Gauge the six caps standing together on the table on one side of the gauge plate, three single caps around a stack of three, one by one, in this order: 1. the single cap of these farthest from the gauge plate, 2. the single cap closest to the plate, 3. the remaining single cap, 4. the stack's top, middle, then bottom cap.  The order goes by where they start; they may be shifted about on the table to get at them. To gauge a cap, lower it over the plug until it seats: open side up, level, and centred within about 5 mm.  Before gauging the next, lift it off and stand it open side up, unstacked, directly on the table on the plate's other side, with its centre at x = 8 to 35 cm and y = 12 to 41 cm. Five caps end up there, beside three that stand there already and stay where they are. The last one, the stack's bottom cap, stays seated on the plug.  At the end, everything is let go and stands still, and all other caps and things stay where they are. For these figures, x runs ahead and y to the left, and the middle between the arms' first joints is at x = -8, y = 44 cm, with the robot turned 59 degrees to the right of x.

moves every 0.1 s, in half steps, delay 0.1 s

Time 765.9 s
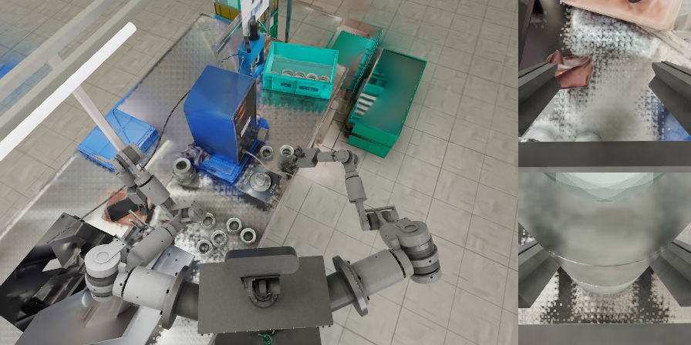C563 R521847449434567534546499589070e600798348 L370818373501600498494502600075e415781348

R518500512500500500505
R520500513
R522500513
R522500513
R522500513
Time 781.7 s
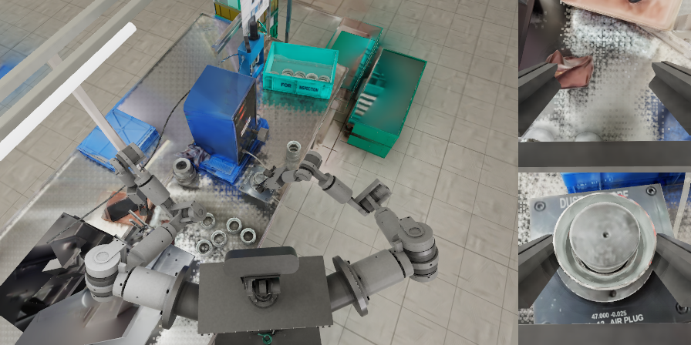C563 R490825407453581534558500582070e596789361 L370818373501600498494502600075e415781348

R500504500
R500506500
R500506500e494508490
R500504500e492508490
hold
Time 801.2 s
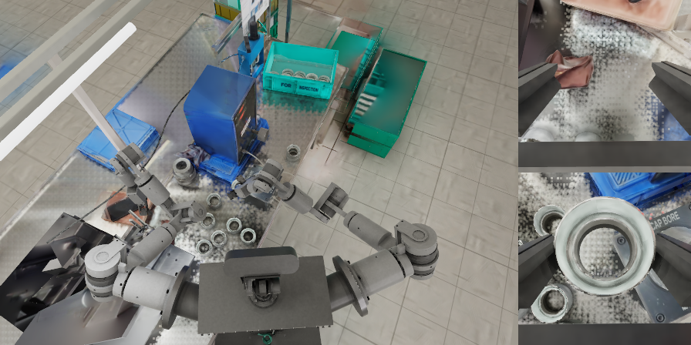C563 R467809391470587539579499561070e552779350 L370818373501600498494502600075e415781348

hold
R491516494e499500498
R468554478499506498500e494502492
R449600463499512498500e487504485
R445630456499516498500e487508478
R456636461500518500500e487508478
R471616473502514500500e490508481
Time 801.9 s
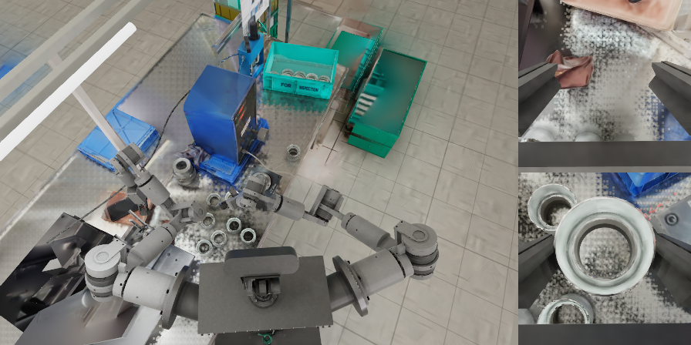C563 R457831385475587542586500552070e550780347 L370818373501600498494502600075e415781348

R487576487502508500500e494504488
R495528495e497502495
R498504500
hold
hold
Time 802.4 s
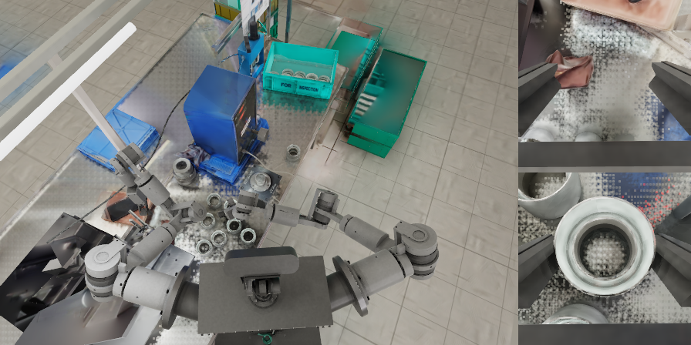C563 R454845382477587544588500547070e549781345 L370818373501600498494502600075e415781348

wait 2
R500510500
R500522500
R500522498
R500518498
R500510500500500500514
R500504500500500500505
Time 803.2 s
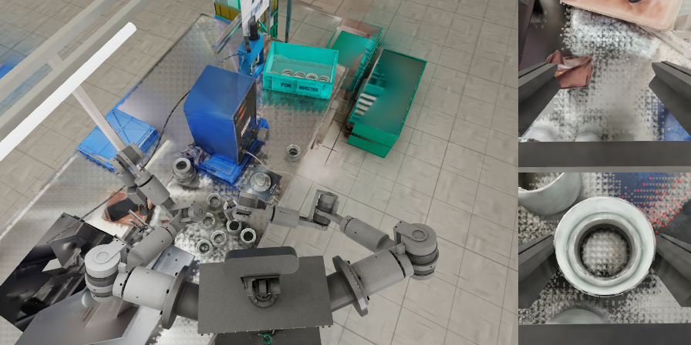C563 R454848382476587544588500547070e550782344 L370818373501600498494502600075e415781348

hold
hold
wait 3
R500490500
R500480500
R500476500e495500495
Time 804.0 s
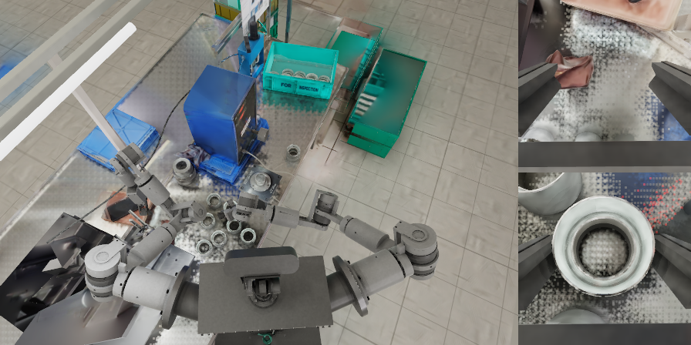C563 R454848382477587544588500547073e550782344 L370818373501600498494502600075e415781348

R500474500e494500492
R500474500
R500476500
R500476500
R500474500
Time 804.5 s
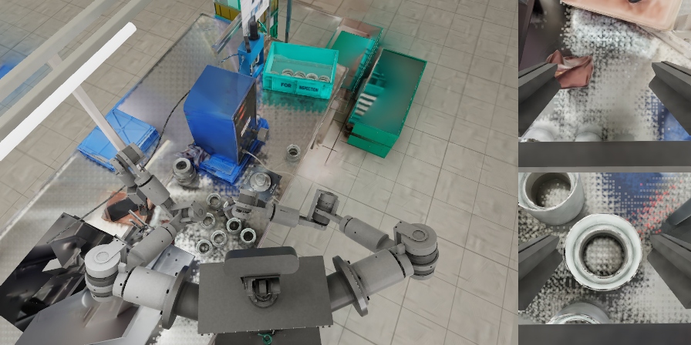C563 R454841382477587544588500547073e549781344 L370818373501600498494502600075e415781348

R500486500
R500496500
hold
hold
R508476510e499494506
R530418540500500498500e501484521
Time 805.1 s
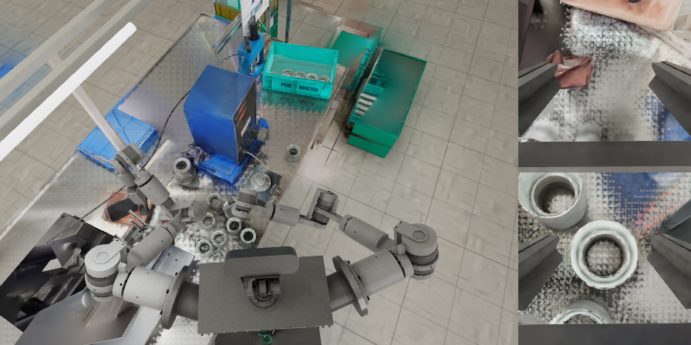C563 R454837382477587544588500547073e548780345 L370818373501600498494502600075e415781348

R558358569e505470538
R582328581502506500500e509462549
R590342572500506502500e510464545
R565396546e507476530
R528460519e503490513
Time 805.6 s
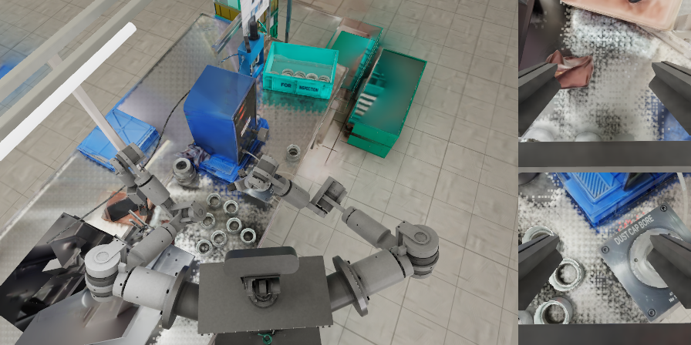C563 R471802398477586545589499546073e549773354 L370818373501600498494502600075e415781348

R506494501
hold
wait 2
R516514526e517510506
R563554591496502501500e566532526
R632596662493506503500e626552542
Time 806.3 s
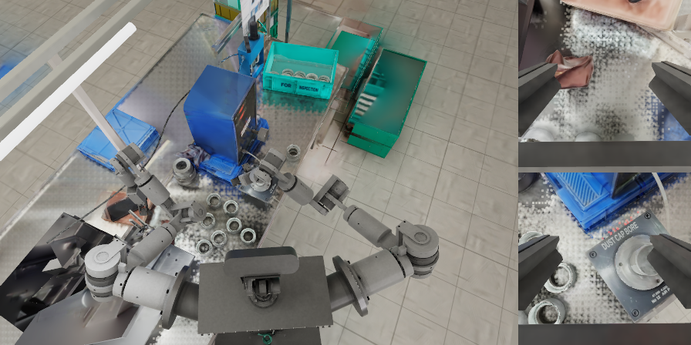C563 R476801404477587544589500546073e555774356 L370818373501600498494502600075e415781348

R701622701496510501500e669562540
R743618699500512500500e685558525
R738592660504512499500e666542510
R666556598504508499500e611524499
R571522537e548508499
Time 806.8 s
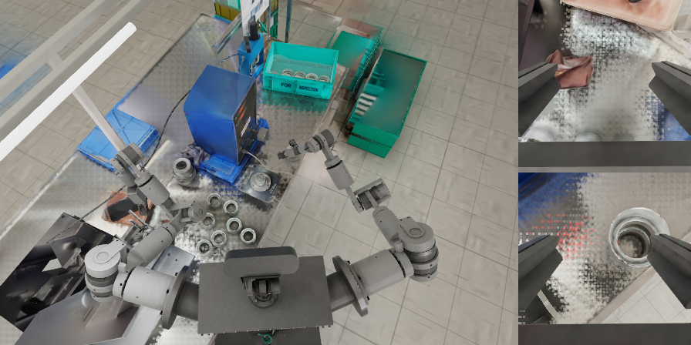C563 R528828449481587545592500540073e591786363 L370818373501600498494502600075e415781348

R513504505
hold
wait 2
R500508500
R502520499
R503526495
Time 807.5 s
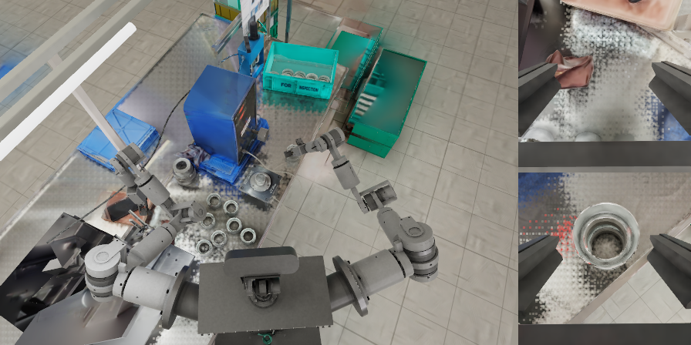C563 R532830451481587546592500539073e597787363 L370818373501600498494502600075e415781348

R503526495
R503524497
R500524498
R497522503
R495518511
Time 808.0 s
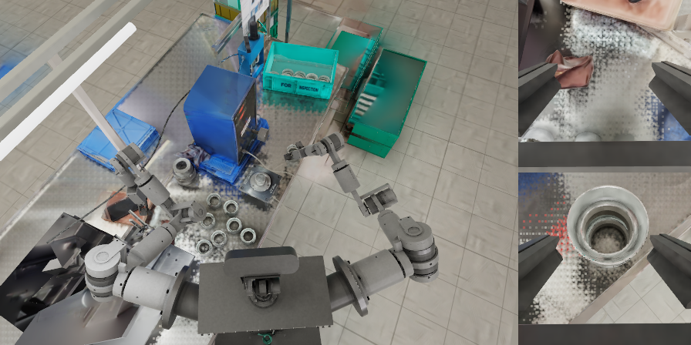C563 R532836451480586546592500539073e598789360 L370818373501600498494502600075e415781348

R494510517
R493506519
R494500515
R495502511
R495502513
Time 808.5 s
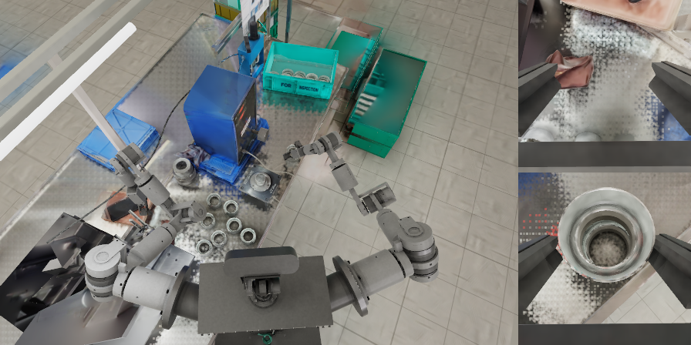C563 R531839454480587546592500539073e596789361 L370818373501600498494502600075e415781348

R494502515
R496500509
R497500503500500498495
R500500500500500498495
R500500500500500500495
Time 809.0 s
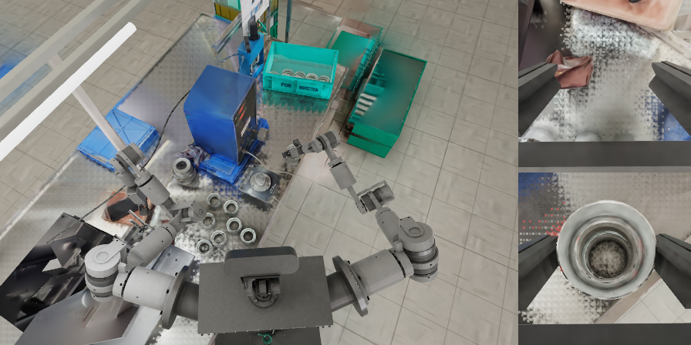C563 R530839456481587546592499539071e595787362 L370818373501600498494502600075e415781348

R500500500500500500489
R500500500500500500495
R500500500500500500495
R500492500500500500495
R500484500502500500505
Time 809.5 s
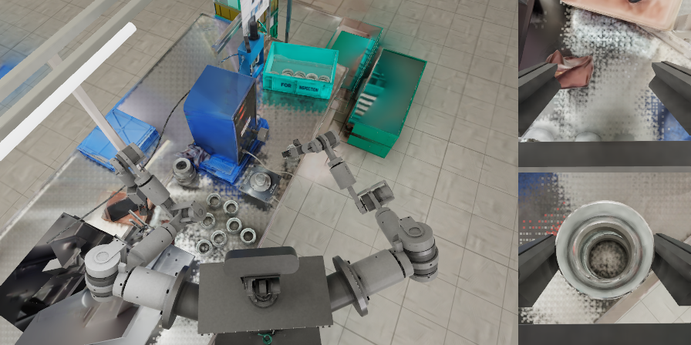C563 R530839456481587546592499539068e594787362 L370818373501600498494502600075e415781348

R500480500
R500480500
R500478502
R500478502
R500488502
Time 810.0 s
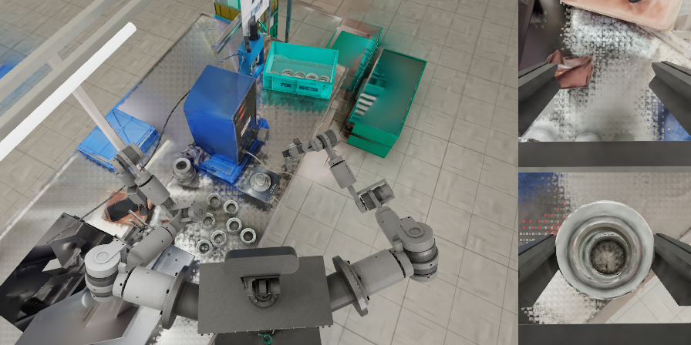C563 R530835455481587546592499540068e594786363 L370818373501600498494502600075e415781348

hold
hold
hold
R470480487500494502500e494492507
R401434450503478507500e487478522
R334392393504456509500e480462534
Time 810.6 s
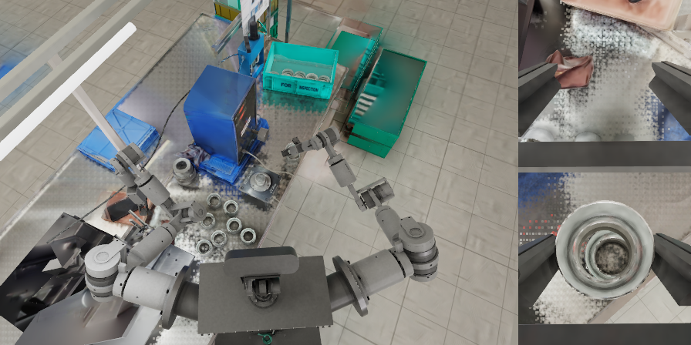C563 R525830453479587545590500543068e593784365 L370818373501600498494502600075e415781348

R314384337503440507500e473450543
R348408306500438498500e473446543
R405444318500446490500e477450536
R454474380500464490500e486466523
R486492454501486496500e496486509
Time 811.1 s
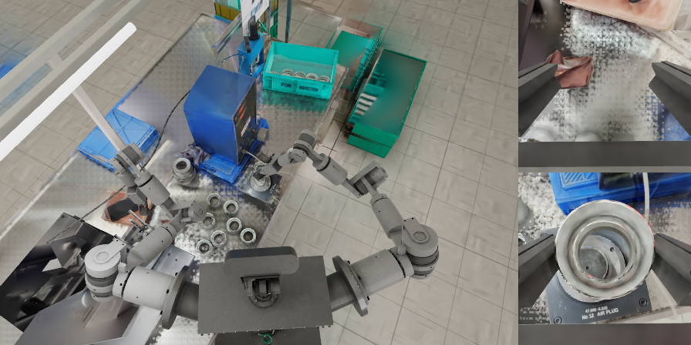C563 R489809411460586530560500580069e588773374 L370818373501600498494502600075e415781348

R497498493
hold
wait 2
R500510498
R500520498
R501526496
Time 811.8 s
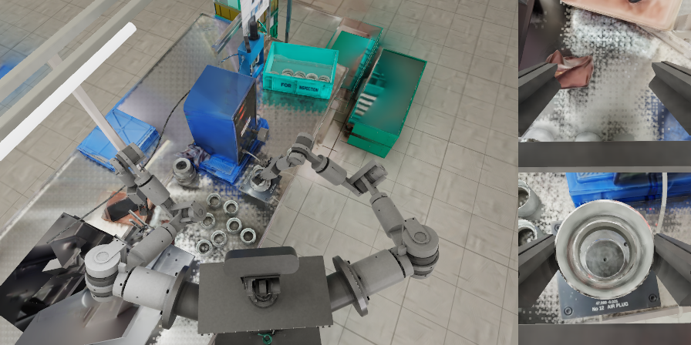C563 R488809408460587529557499582069e587772375 L370818373501600498494502600075e415781348

R499526496e489536469
R500516498e483536467
R499516498
R498518500
R500518500
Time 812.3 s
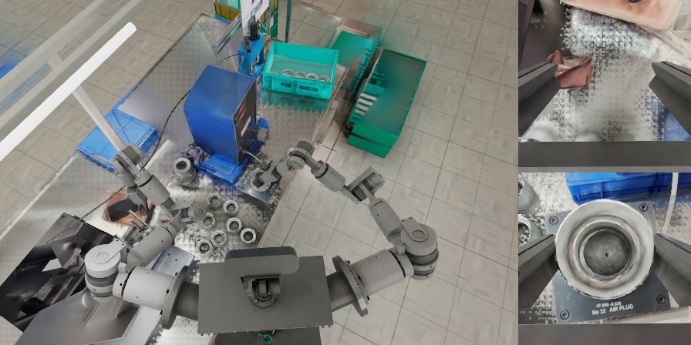C563 R488815408460587529558499582069e586779369 L370818373501600498494502600075e415781348

R500516500e493522478
R500516500e489524475
R499514498
R500512498
R500510500
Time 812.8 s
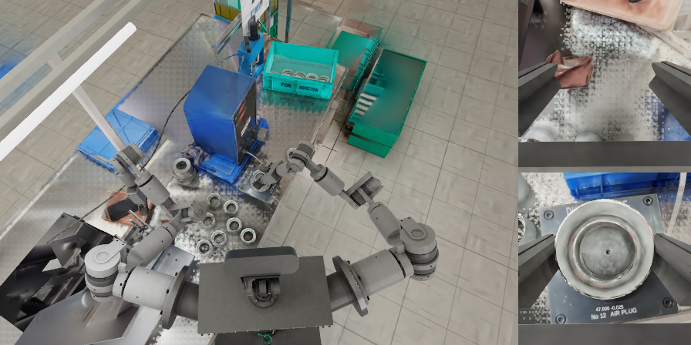C563 R488819408460587529558499582069e585783366 L370818373501600498494502600075e415781348

R500512500e493514484
R500510500e490516481
R500510498
R500508498
R500506500
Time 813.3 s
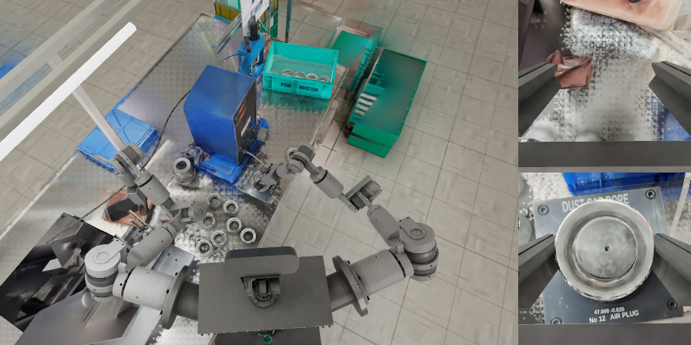C563 R489822408460587529558499582069e585785363 L370818373501600498494502600075e415781348

R500506500
R500506500e493510486
R500506500e491510486
R500504500
R500504500
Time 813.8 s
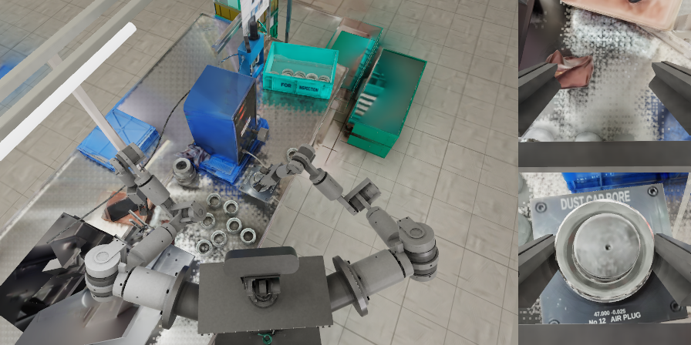C563 R489823408460587529558499582069e584787361 L370818373501600498494502600075e415781348

R500506500
R500506500
R500506500
R500504500e493508488
R500504500e491510486
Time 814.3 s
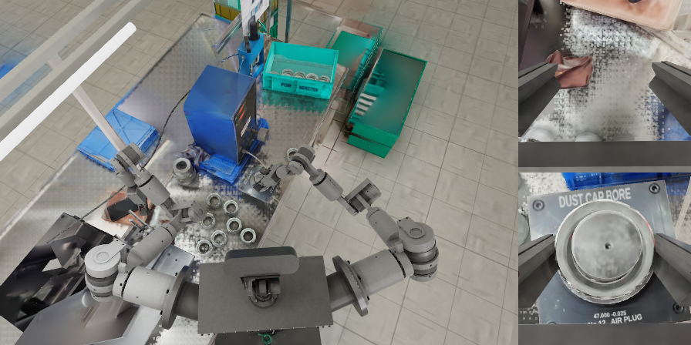C563 R489824408460587529558499582069e584787360 L370818373501600498494502600075e415781348

R499506498
R500506498
hold
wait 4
R498468501e488486509
R496400501e460458530
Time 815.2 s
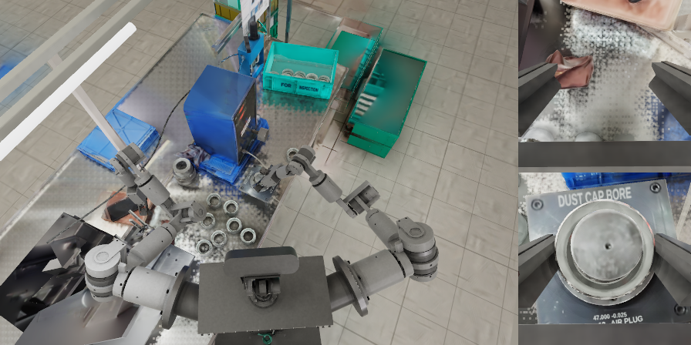C563 R489824408460587529558499582069e582787359 L370818373501600498494502600075e415781348

R497348497e441434542
R498372491e451442534
R499442496e478474513
R498488500
hold
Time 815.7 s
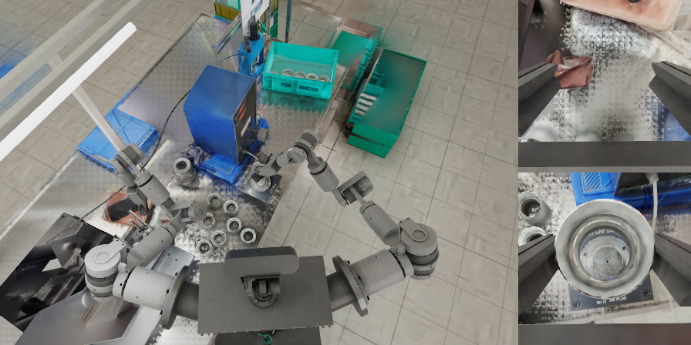C563 R488799407460587530558499582069e573777366 L370818373501600498494502600075e415781348

hold
hold
hold
R482520471499490498500e496512489
R439570393499466494500e485538458
R393618292501438494500e474566420
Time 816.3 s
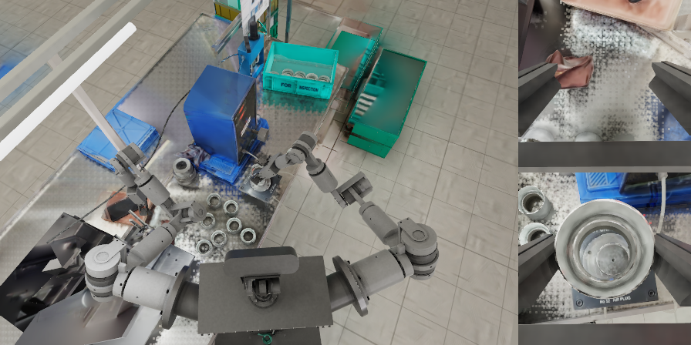C563 R485803402459587527552498585069e572779363 L370818373501600498494502600075e415781348

R375636210499420498500e468578392
R428578315496452499500e479544431
R444558310496456501500e479536431
R438558264499444506500e478542417
R455542290494454507500e484532428
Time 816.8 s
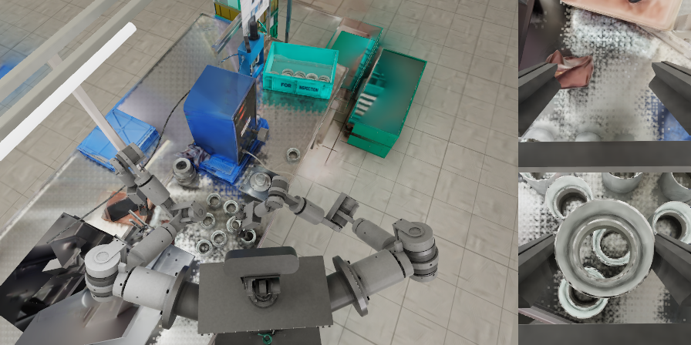C563 R462828344452588502500498600069e566792344 L370818373501600498494502600075e415781348

R484514418497482503500e494512472
R497502487
hold
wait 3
R500510500
R500520500
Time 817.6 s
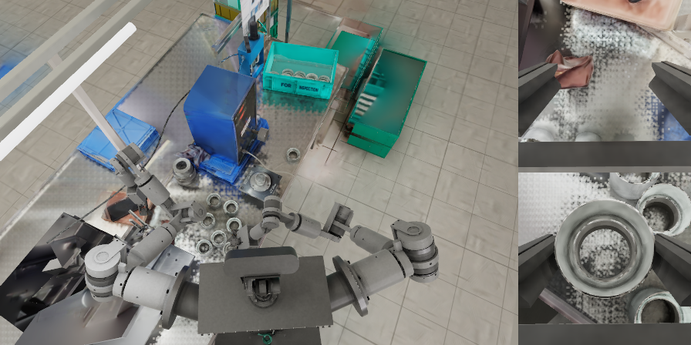C563 R458832326451587493486499599069e565796336 L370818373501600498494502600075e415781348

R502524500
R502524499e516498520
R500524498e515496524
R500524502
R500524502
